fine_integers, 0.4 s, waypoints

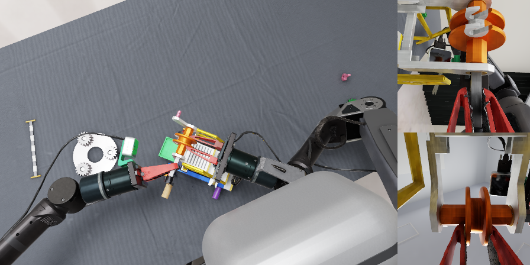R 337 20 271, 74 67 -1, -67 74 -1, 19. L 314 88 260, -18 -98 1, 1 1 100, 9. Camera 217 68 923, 21 -10 -97, -44 -90 0
33735,2041,27061,-5882,15008,5697,1896,31404,8839,25970,15552,-1371,-1501,884

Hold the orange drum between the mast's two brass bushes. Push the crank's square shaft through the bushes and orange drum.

33732,2042,27064,-5884,15004,5712,0,31746,8369,25969,15554,-1306,-1556,0
